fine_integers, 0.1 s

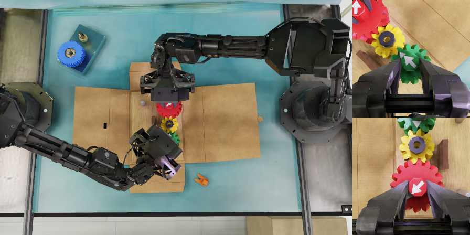R 19 -11 80, -49 -3 -87, -2 100 -2, 24. L -101 -8 82, 47 -44 -76, -70 -72 -1, 24. Camera -160 -29 823, 18 0 -98, 0 -100 0
1866,-1061,7994,178,-26241,312,2363,-10081,-783,8195,25364,-10356,9368,2367

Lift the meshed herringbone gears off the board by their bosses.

1866,-865,8524,187,-26158,305,0,-10199,-749,8831,25262,-10280,9290,0
